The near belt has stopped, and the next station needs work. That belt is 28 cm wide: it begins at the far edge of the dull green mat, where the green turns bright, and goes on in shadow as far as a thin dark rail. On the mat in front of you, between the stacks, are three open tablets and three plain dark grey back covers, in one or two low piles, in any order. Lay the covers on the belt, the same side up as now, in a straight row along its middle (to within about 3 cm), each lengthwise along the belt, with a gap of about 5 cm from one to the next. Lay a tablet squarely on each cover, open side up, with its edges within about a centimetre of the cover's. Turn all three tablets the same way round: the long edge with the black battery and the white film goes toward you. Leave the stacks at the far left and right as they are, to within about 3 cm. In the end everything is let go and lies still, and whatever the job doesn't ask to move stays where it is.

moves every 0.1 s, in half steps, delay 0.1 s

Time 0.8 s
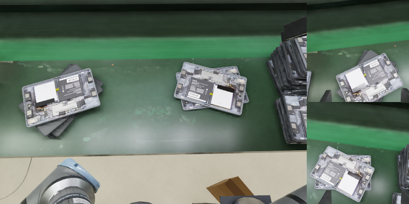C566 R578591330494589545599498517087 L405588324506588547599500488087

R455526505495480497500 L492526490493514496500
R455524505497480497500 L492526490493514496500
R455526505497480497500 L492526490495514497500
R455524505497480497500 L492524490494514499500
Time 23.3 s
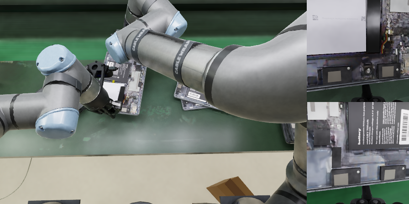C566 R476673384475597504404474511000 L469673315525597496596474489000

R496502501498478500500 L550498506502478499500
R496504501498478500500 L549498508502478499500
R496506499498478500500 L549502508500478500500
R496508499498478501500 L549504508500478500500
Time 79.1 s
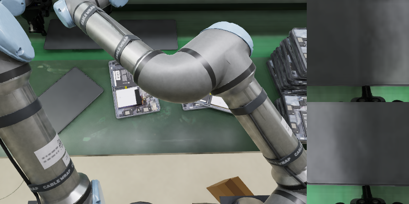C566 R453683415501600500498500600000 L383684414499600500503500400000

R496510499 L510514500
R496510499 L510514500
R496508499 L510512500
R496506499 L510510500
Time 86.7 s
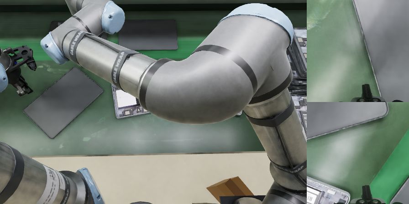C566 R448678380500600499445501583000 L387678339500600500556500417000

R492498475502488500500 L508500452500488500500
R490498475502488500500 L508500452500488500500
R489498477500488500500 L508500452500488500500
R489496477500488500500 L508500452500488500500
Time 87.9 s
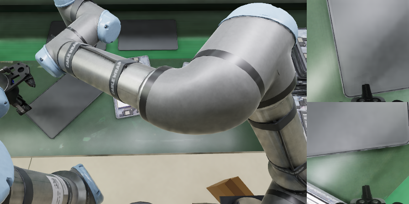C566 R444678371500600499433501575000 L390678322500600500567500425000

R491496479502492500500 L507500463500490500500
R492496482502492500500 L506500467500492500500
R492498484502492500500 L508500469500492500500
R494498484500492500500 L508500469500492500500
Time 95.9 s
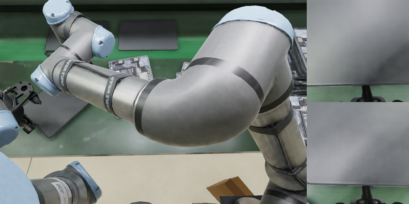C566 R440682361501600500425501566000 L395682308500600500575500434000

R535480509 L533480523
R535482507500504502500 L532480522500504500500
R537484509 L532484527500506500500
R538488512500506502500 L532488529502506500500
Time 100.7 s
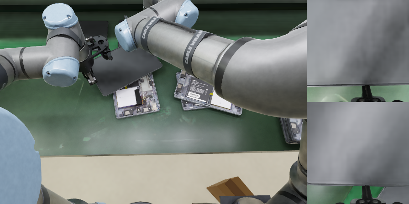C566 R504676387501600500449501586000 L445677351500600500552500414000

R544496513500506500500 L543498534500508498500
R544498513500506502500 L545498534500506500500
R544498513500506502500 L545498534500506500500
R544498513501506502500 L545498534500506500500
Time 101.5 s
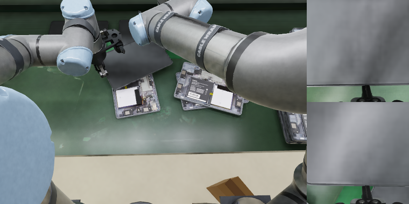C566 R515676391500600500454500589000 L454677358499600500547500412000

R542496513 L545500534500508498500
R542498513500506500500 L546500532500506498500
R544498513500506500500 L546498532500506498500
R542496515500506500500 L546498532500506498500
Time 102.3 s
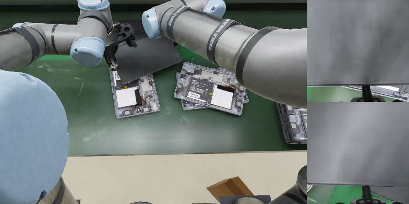C566 R527676395500600500458500591000 L463677365500600499542500409000

R542500513500506500500 L546500532500508500500
R542500513500506500500 L546500532500506500500
R542500513500506500500 L546498532502506499500
R542500513500506500500 L546498532502506499500
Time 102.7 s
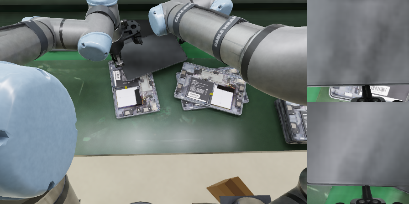C566 R531676396500600500461500592000 L467677369499600499540500408000

R542500513500506500500 L546498532502506499500
R542500513500506500500 L548498531500508498500
R542500513500506502500 L548498531500508498500
R542500513 L548500531500508498500
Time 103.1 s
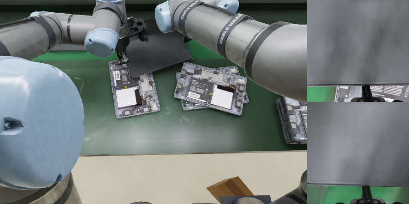C566 R538676398501600500464500593000 L473677373499600500537500407000

R542500513500506502500 L548500531500508498500
R540500512500506502500 L546500530500506498500
R540500512500506500500 L548500531500506498500
R540500512500506500500 L548498531500506500500
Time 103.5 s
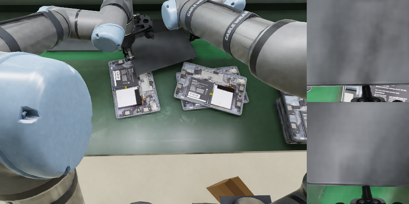C566 R543676400500600500466500594000 L478677376500600500534500406000

R540500512 L548498531500506500500
R540500512500506500500 L548498531500508500500
R540500512 L548498531500508498500
R540500512500506502500 L548498529500508498500
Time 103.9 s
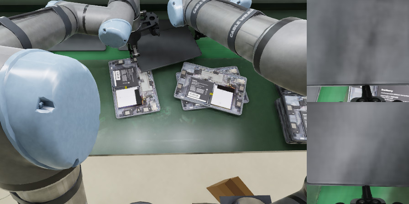C566 R548676402501600500468500595000 L482677379499600499532500405000

R540500512500506502500 L548498529500508498500
R541500510500506502500 L548500529500506498500
R541500510500506502500 L548500529500506498500
R541500510500506500500 L548500529500506498500
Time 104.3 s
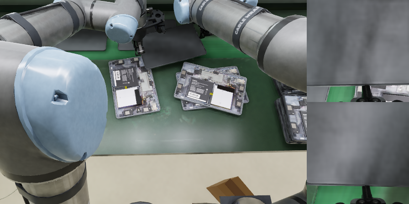C566 R553676403500600500471500596000 L487677382499600500530500404000

R541500510500506500500 L548500529500506498500
R540500512500506500500 L548500529500508498500
R540500512 L548498529500508498500
R540500512500506502500 L548498529500508498500
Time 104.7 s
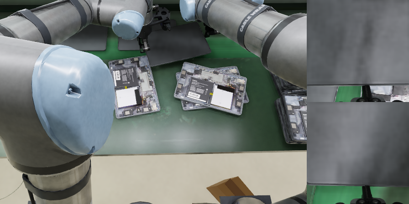C566 R559676405501600500474500596000 L492677386499600500527500404000

R540500512500506502500 L549498527500508498500
R541500510500506502500 L551500527500508498500
R541500510500506502500 L549500527500506498500
R541500510 L549500527500506500500
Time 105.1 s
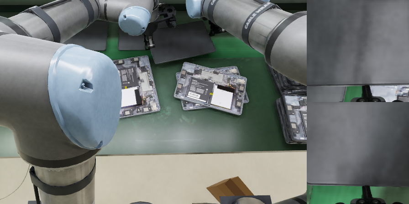C566 R565676406500600500477500597000 L497677389500600500524500403000

R541500510500506500500 L549500527500506500500
R539500510 L549500527500506500500
R539500510500506500500 L549500527500508498500
R541500510500506500500 L551500527500508498500
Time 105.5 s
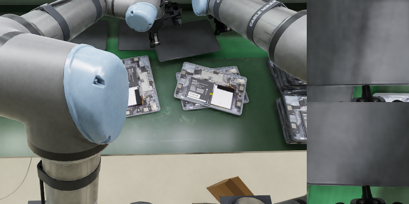C566 R570676408500600500479500598000 L501677392499600499522500402000

R538500512500506500500 L549498527500508498500
R540500512500506502500 L551498527500508498500
R540500512500506502500 L551498527500508498500
R541500510500506502500 L551500527500506498500
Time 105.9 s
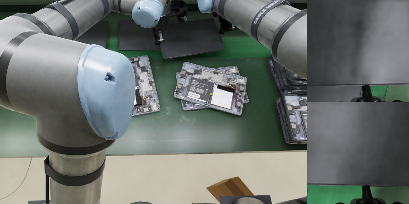C566 R576676409501600500482500598000 L507677396499600500519500402000

R539500510500506502500 L551500525500506498500
R539500510 L549500525500506498500
R539500510500506500500 L549500525500506498500
R539500510 L551500525500508498500
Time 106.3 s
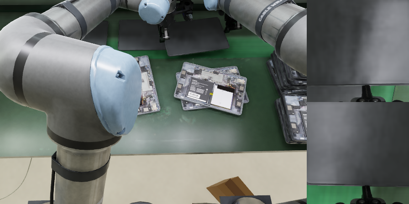C566 R581676410500600500484500599000 L512677399499600500517500401000

R539502510500506500500 L551500525500508498500
R539502510500506500500 L551500525500508500500
R539502510500506500500 L552500523500508500500
R539500510500506502500 L552500523500508500500
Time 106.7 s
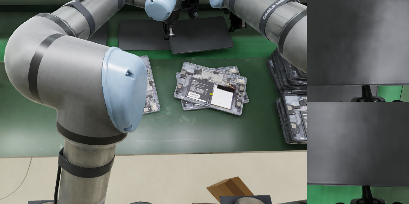C566 R586676412501600500487500599000 L517677402499600500514500401000

R539500510 L552500523500508498500
R539500510500506502500 L552500523500508498500
R539500510 L551500525500506498500
R537500509500506500500 L552500523500506498500
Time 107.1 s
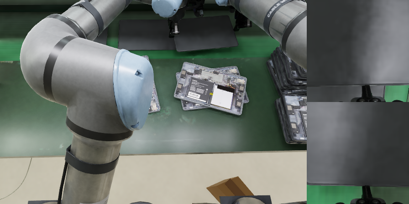C566 R591676413500600500490500599000 L522677405499600500511500401000

R537500509 L552500523500506498500
R537500509500506500500 L552500523500506498500
R539500510500506500500 L552500523500508498500
R539500510500506502500 L554500524500508498500
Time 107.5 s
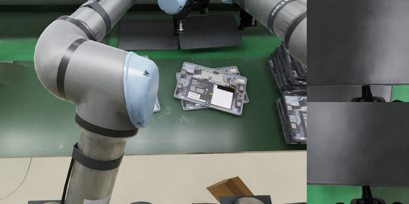C566 R597676414501600500492500600000 L527677408499600500509500400000

R539500510500506502500 L552500521500508498500
R527500507 L544500515500506498500
R523508506 L538506514
R519514505 L534512511498504500500
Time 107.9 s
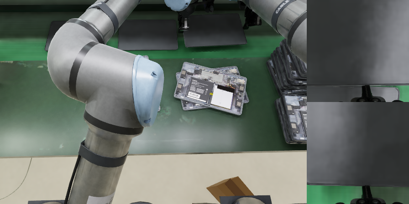C566 R601676415500600500495500600000 L532677411499600500506500400000

R519518505500502500500 L534518511
R517520506 L532520510498504500500
R515520506500504500500 L532520510
R515518506 L531518510500504498500
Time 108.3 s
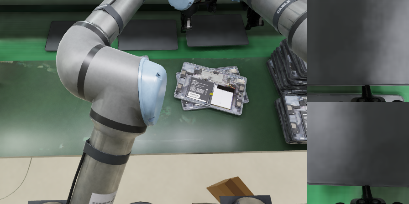C566 R604678416501600500496500600000 L535679413499600499505499400000

R513516505 L529518507
R511516505 L527516507
R507512504 L524512504
R505512503 L522512503500504498500
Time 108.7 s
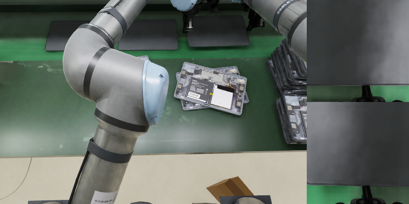C566 R606680416501600499497501600000 L537681414499600500504500400000

R503510503 L520510503
R503510503501502502500 L520510503
R503510503 L518510500
R501510502 L518510500
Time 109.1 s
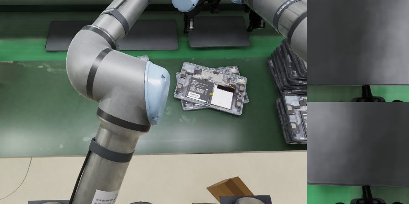C566 R608681417501600500497500600000 L538682415499600500503500400000

R500510502 L516510500
R498510500 L515510500
R496510499 L513510499
R496512499 L513510499
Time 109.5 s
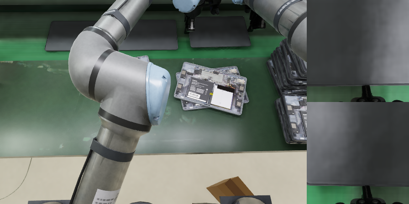C566 R608682417500600500498500600000 L539683415499600500503500400000

R494512499 L511510497
R494512499 L511508499
R494512499 L511508499
R494510499 L511510497
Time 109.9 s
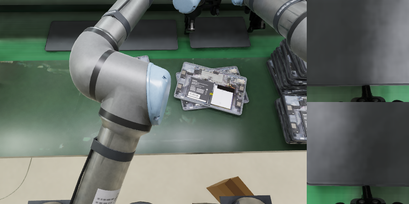C566 R608683417500600500498500600000 L539684415499600500503500400000

R494510499 L511510497
R494510499 L509512496
R494512499 L509512496
R494512499 L509512496
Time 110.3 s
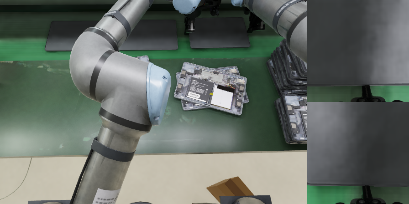C566 R609684417500600500498500600000 L539685415499600500503500400000

R494510499 L509510496
R494508499 L509508496
R494506499 L509506496
R494504499 L509506496
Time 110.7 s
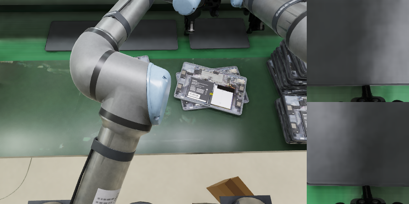C566 R609685417500600500498500600000 L539686415499600500503500400000

R494504499 L509504496
R494504499 L511504497
R494504499 L511504497
R494502499 L511504497
R494502499 L509502496
R494502499 L509500498
R492502498 L509500498
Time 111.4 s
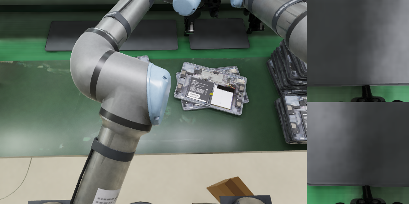C566 R609685417500600500498500600000 L539686415499600500503500400000

R494502499 L509500498
R494502499 L509500498
R494502499 L509500498
R505500497 L498498500
R515496498 L487496501
R515484498 L487484501
R515472498 L487470501
R513462499 L489460501
R506454500 L494454500
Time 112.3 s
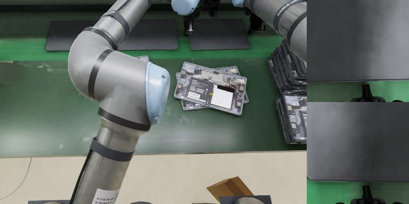C566 R610684417500600500498500600000 L538685415500600500503500400000

R498456491 L492458490
R490462481 L488462483
R486470474 L484468475
R480478464 L479478468
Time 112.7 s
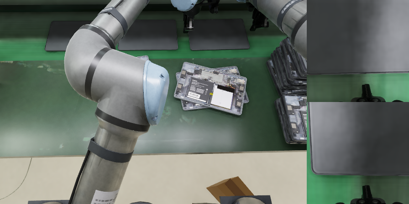C566 R610679416500600500498500600000 L537681414500600500503500400000

R477484461 L478484464
R475488459 L479488462
R476490457 L477490459
R476492455 L478492457
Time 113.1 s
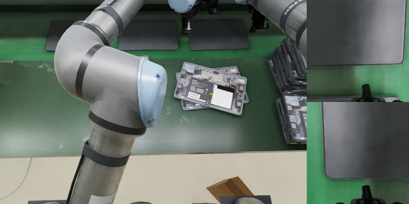C566 R607677411500600500498500600000 L534679409500600500503500400000

R476492455 L478492457
R476492455 L478492457
R478492455 L480492458
R478494455 L480492458
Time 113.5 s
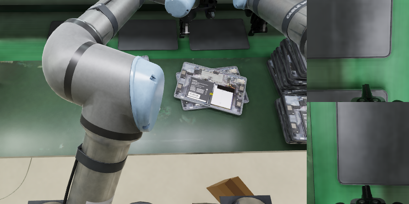C566 R605677406500600500498500600000 L531678404500600500503500400000

R478494455 L480492458
R479494453 L480492456
R479494453 L480492456
R481492454 L482492456
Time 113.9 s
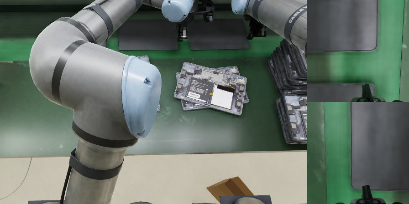C566 R602676400500600500498500600000 L529678399500600500503500400000

R481492454 L482492456500502500500
R481492454 L484492459
R483494454 L484492459
R483494452500502500500 L484492457
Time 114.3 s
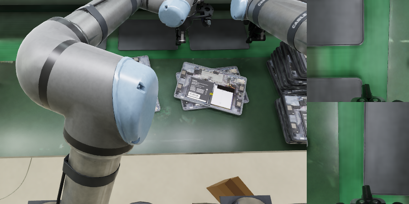C566 R600676395500600500498500600000 L527677393500600499502499400000

R483494452 L484492457
R483494452 L486494457
R483494452 L486494457500502500500
R485494453 L488494458
